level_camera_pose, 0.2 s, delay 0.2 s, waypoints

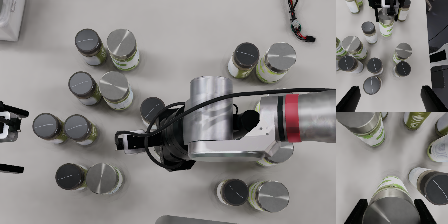R 2 839 91, -27 96 -3, -13 0 99, 66. L -267 720 83, 63 77 -7, 0 -9 -100, 88. Camera 967, 0 98 19, 100 0 0
R500710273473596497487500599066 L433680271563577493500491400088

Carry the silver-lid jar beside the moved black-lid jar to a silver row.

R506710276472596500500501600052
